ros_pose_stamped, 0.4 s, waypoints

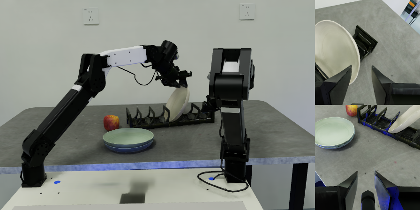R 219 -246 158, 52 58 -62, 74 -67 -1, 25. L 441 -175 197, 57 -52 -63, -56 -81 16, 33. Camera -827 -90 467, 96 2 -27, 1 -100 -3
right_pose: {position: {x: 0.2194, y: -0.2461, z: 0.1580}, orientation: {x: -0.824, y: -0.363, z: -0.396, w: 0.178}}
right_gripper: {position: 0.0254}
left_pose: {position: {x: 0.4413, y: -0.1748, z: 0.1972}, orientation: {x: 0.873, y: -0.236, z: 0.380, w: 0.196}}
left_gripper: {position: 0.0328}

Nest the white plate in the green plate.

right_pose: {position: {x: 0.2194, y: -0.2461, z: 0.1579}, orientation: {x: -0.824, y: -0.363, z: -0.396, w: 0.179}}
right_gripper: {position: 0.0262}
left_pose: {position: {x: 0.4487, y: -0.1786, z: 0.1722}, orientation: {x: 0.884, y: -0.232, z: 0.367, w: 0.172}}
left_gripper: {position: 0.0340}
